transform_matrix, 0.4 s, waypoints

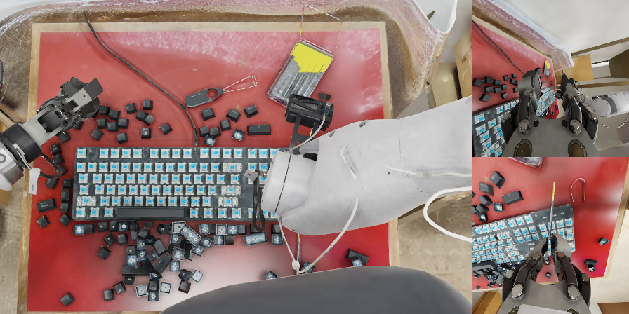R 367 -105 59, 27 -10 -96, -35 -94 -1, 5. L 503 201 178, 62 -76 -20, -17 -38 91, 35. Camera 190 18 1005, 22 -2 -97, -11 -99 0
right matrix: 0.897 -0.347 0.275 0.367 -0.334 -0.938 -0.095 -0.105 0.291 -0.006 -0.957 0.059; gripper: 0.005
left matrix: 0.763 -0.171 0.623 0.503 0.531 -0.384 -0.755 0.201 0.368 0.907 -0.203 0.178; gripper: 0.035

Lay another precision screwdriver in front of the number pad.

right matrix: 0.957 -0.105 0.272 0.244 -0.101 -0.994 -0.030 -0.122 0.274 0.001 -0.962 0.049; gripper: 0.000
left matrix: 0.764 -0.171 0.623 0.503 0.531 -0.384 -0.756 0.200 0.368 0.908 -0.203 0.179; gripper: 0.036
